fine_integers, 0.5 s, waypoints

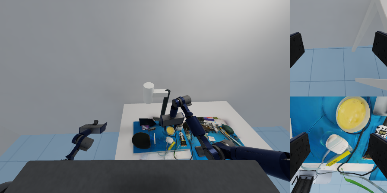R 488 -203 146, 1 -7 -100, 14 -99 7, 73. L 560 389 96, 72 1 -69, 0 -100 -2, 86. Base. Camera 114 -2 844, 73 -1 -68, 0 -100 0
48757,-20273,14635,30645,2151,148,7261,55997,38866,9617,-28735,57,-12297,8600,0,0,0

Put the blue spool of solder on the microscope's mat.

55232,-39336,17067,29662,-5999,244,7289,55991,38886,9618,-28731,56,-12317,8600,1,20,-37
